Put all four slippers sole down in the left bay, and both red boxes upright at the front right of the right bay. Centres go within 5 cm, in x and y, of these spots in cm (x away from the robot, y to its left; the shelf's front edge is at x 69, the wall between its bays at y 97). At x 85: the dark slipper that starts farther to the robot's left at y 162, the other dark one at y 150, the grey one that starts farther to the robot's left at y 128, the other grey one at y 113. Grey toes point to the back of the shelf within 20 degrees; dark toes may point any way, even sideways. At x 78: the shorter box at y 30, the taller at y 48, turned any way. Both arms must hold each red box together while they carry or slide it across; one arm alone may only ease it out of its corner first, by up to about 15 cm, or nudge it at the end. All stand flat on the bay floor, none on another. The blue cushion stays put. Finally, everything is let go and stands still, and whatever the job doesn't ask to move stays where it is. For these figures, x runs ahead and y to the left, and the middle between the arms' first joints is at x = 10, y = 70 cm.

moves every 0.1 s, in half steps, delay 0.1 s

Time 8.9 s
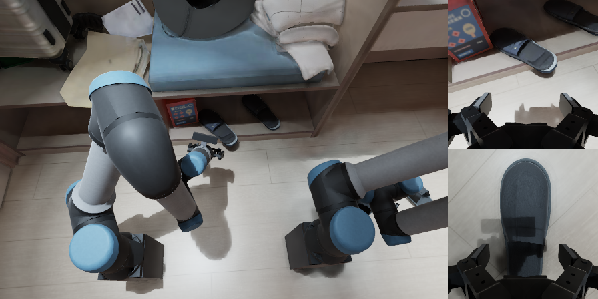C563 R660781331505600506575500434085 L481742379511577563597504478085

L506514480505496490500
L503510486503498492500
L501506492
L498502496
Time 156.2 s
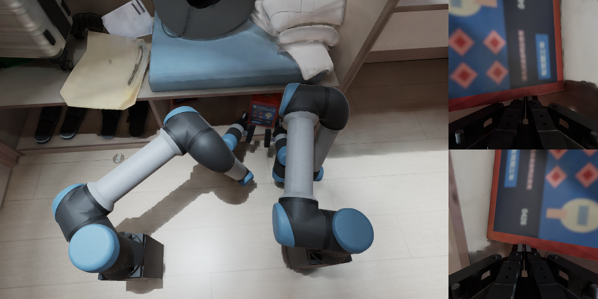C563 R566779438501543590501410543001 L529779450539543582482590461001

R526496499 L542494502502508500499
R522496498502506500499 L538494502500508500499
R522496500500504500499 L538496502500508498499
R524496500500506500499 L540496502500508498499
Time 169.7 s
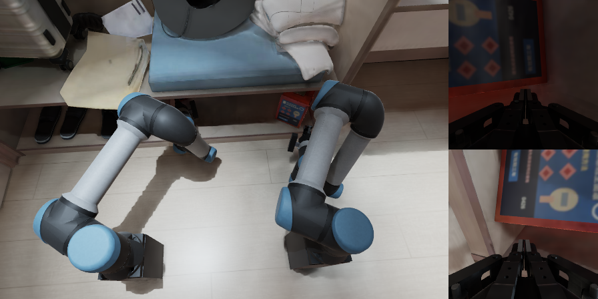C563 R600774425522542588510409541001 L431779475470542586514591460001

L494502497
L494500497
L494500497
L494502495
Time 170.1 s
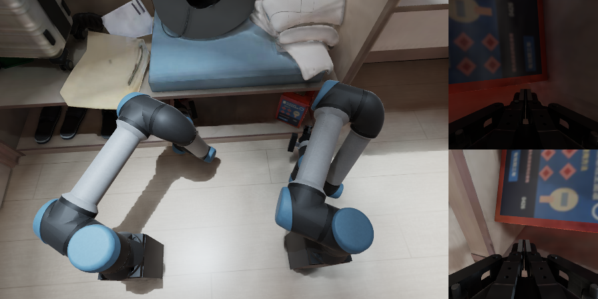C563 R600774425522542588510409541001 L430779475470542586514591460001

L496502498
L496502498
L494502497
L494502495
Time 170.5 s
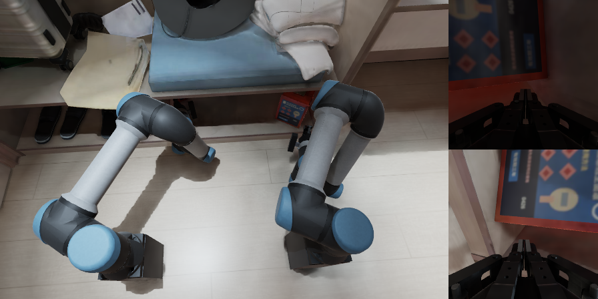C563 R600774425522542588510409541001 L430779474470542586514591460001

L494502497
hold
hold
hold
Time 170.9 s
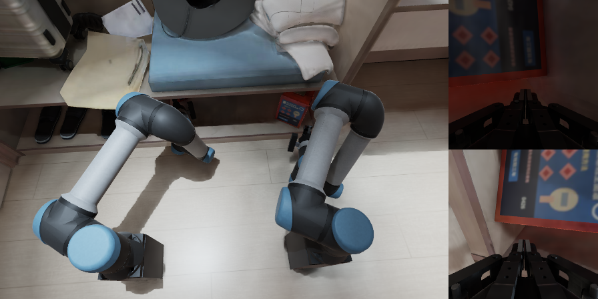C563 R600774425522542588510409541001 L429779474471542586514591460001

hold
R481500508498498502499
R429498525494486503499
R353494546489470507499
R280490552485454509499
R225486539483446510499
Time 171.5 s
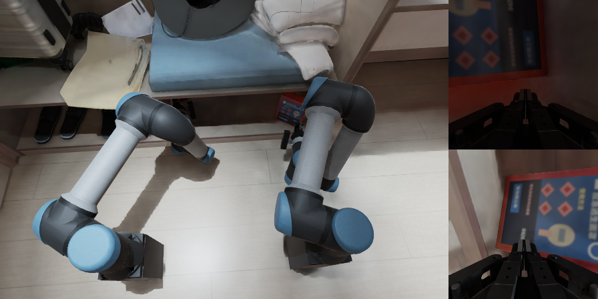C563 R578773431507548587507412548001 L429779474471542586514591460001

R195480512479442510499
R192476481479442508499
R219474456479448506499
R274478445485458505499
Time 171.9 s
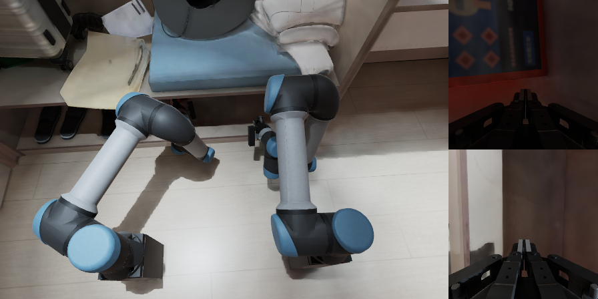C563 R524769430474559577492420559001 L429779474471542586514591460001

R354484457490472503499
R434494479496488500499
R482498496
hold
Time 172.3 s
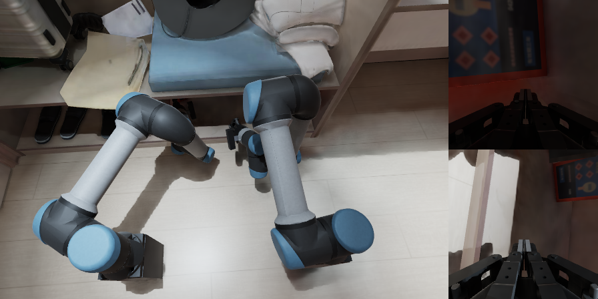C563 R506768424465562570485422561001 L429779474471542586514591460001

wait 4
R498502504
R490508519502496502499
R480518540502494502499
R472530562504490502499
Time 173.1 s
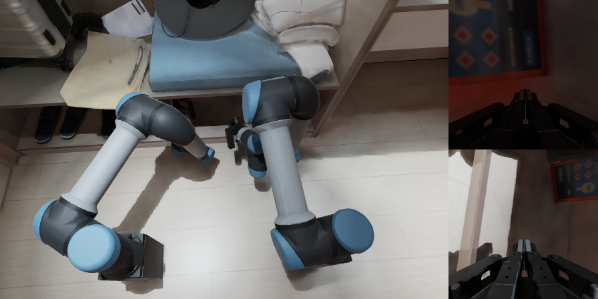C563 R504768428463561570485421560001 L429779474471542586514591460001

R464538579504490500499
R456542594506486501499
R451544606506486501499
R449544611508484501499
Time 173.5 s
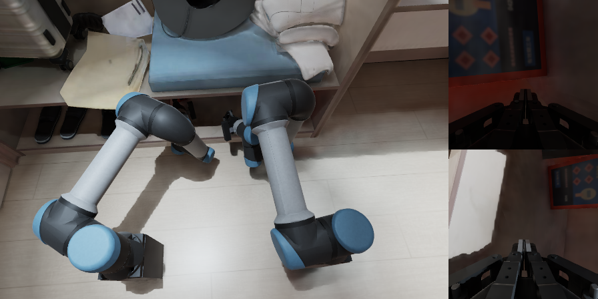C563 R496774445457558570481419555001 L429779474471542586514591460001

R446542615508482501499
R444538617510480501499
R444532615510480501499
R447528609510482501499
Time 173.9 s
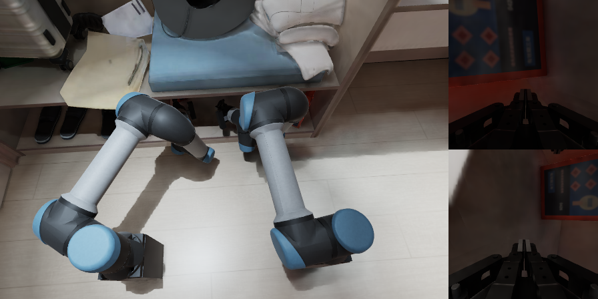C563 R485779467449552568476415547001 L429779474471542586514591460001

R450520602510482501499
R452514594510482501499
R456508582510484501499
R463504571510486501499
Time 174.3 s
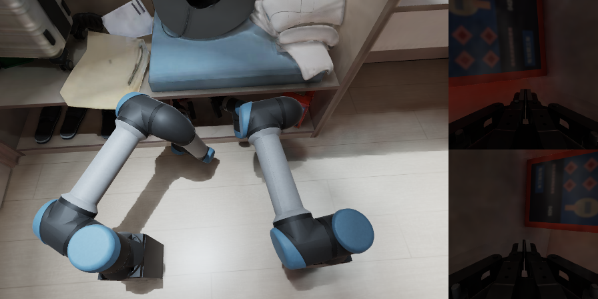C563 R476780485441547565472412538001 L429779474471542586514591460001

R468502559508486501499
R473502546508486501499
R479502534506490501499
R486504523504494500499
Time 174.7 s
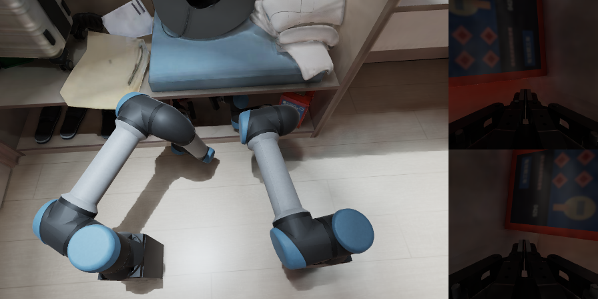C563 R470778495435543563470410530001 L429779474471542586514591460001

R493506513
R498510502
R502512496
R502512496
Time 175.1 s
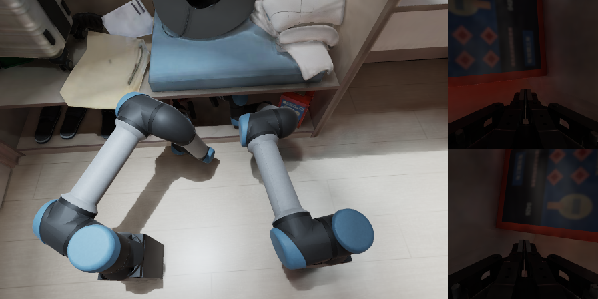C563 R469777497434542562469409529001 L429779474471542586514591460001

R502512496
R502512496
R500508496
R500504498
